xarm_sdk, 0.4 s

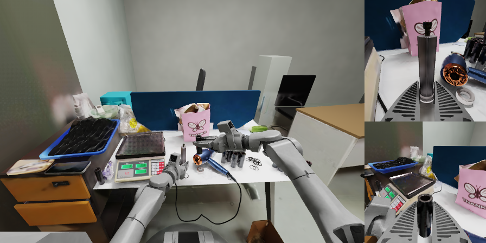R 390 -56 219, 58 72 -38, 78 -62 0, 35. L 426 14 46, 86 -31 -41, -34 -94 0, 35. Base. Camera -240 27 658, 89 -1 -46, -1 -100 0
right.set_servo_cartesian([390.3, -56.3, 218.9, 179.7, -67.8, 51.8])
right.set_gripper_position(245)
left.set_servo_cartesian([426.3, 14.1, 46.3, -179.7, -65.9, -20.3])
left.set_gripper_position(250)
base.move(0.0, 0.0, 0.0)

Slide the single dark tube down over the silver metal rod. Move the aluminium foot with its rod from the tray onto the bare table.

right.set_servo_cartesian([390.7, -53.2, 221.5, 179.6, -67.7, 52.0])
right.set_gripper_position(142)
left.set_servo_cartesian([427.2, 12.2, 37.3, -180.0, -66.3, -20.1])
left.set_gripper_position(171)
base.move(-0.1, 0.0, 0.0)
